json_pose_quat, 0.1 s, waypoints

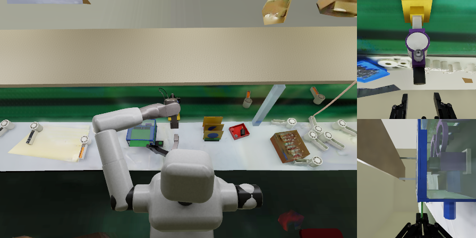R 361 210 94, 41 91 0, 0 0 -100, 2. L 602 51 249, 71 3 -70, -6 100 -2, 46. Camera -139 25 1234, 52 -1 -85, -1 -100 0
{"right": {"position": [0.361, 0.210, 0.094], "rotation": [0.692, -0.691, 0.149, -0.148], "gripper": 0.002}, "left": {"position": [0.602, 0.051, 0.249], "rotation": [0.388, -0.033, 0.921, 0.003], "gripper": 0.046}}

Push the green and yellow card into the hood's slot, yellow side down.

{"right": {"position": [0.373, 0.209, 0.092], "rotation": [0.690, -0.692, 0.148, -0.151], "gripper": 0.000}, "left": {"rotation": [0.387, -0.033, 0.922, 0.003]}}
